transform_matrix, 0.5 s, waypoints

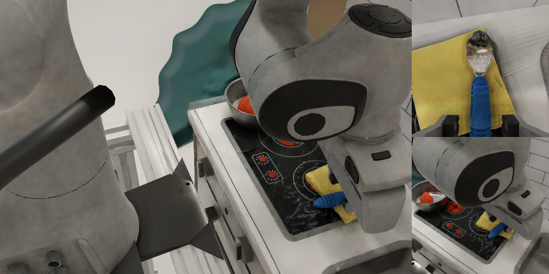R 369 -33 37, 10 0 -100, -16 -99 -1, 39. Camera 49 -328 521, 24 68 -70, 94 -33 0
matrix: 0.982 -0.162 0.098 0.369 -0.163 -0.987 -0.002 -0.033 0.097 -0.014 -0.995 0.037; gripper: 0.039

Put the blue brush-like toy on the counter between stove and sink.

matrix: 0.982 -0.157 0.100 0.373 -0.158 -0.987 -0.002 -0.034 0.100 -0.014 -0.995 0.018
